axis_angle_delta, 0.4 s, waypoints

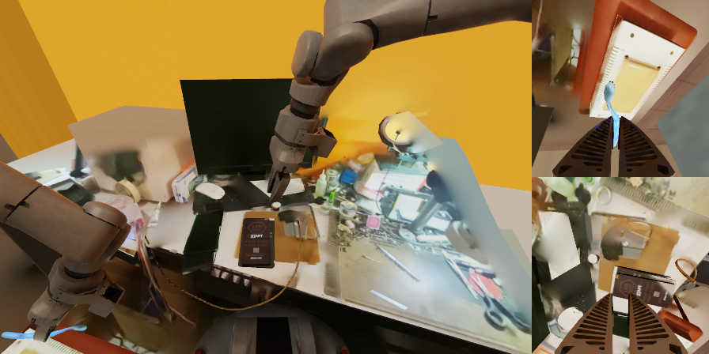R 338 3 153, 14 23 -96, -97 -14 -18, 26. L 94 523 -61, -18 59 -79, -98 -6 18, 9. Base. Camera -120 23 508, 84 0 -55, 0 -100 0

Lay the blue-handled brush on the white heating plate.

right rotation: 0.31 0.37 -0.87 0.1; gripper: 2.7
left position: -5.1 4.8 -6.5; rotation: 0.11 -0.42 0.90 20.5; gripper: 0.3
base: 0.0 0.0 0.0
